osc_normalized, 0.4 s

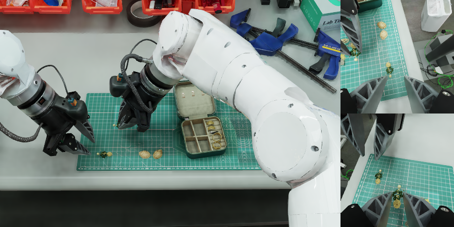R 534 82 57, -6 52 -85, 99 11 0, 16. L 475 159 61, -12 -45 -88, -97 26 0, 26. Camera 2 0 850, 57 -3 -82, -4 -100 0

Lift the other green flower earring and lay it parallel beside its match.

[-0.080, 0.144, -0.088, 0.007, 0.000, 0.011, 0.69, -0.093, 0.171, 0.115, 0.001, -0.004, 0.005, 0.42]
